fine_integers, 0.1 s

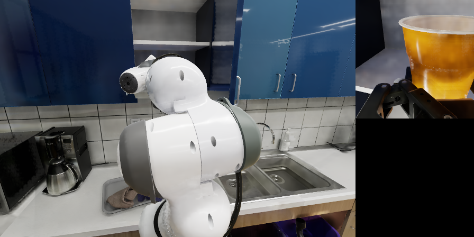R 533 38 740, 94 -32 10, 32 95 -1, 71. Camera -364 86 751, 94 -17 -28, -18 -98 0
53328,3758,74037,2313,14606,-2700,7104

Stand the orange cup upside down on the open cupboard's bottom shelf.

56635,2580,74089,2316,14597,-2698,3036
